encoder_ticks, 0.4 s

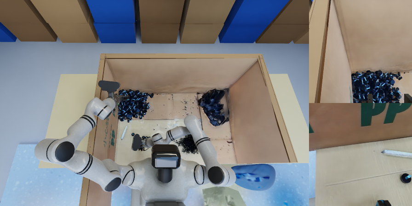R joints 85 116 -161 -86 -125 -47 215, 182 148 65, 5 40 -91, 99 -13 -1, 5. L joints -131 -26 37 -109 56 -29 -35, 431 235 378, 56 -7 -82, -12 -99 0, 62. Camera 40 57 1237, 37 -2 -93, -1 -100 2
3018,3366,218,1073,621,1517,4495,5,557,1749,2471,811,2687,1713,1646,62

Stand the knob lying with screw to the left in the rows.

2816,3178,181,869,531,1508,4439,0,557,1749,2471,811,2687,1713,1646,62
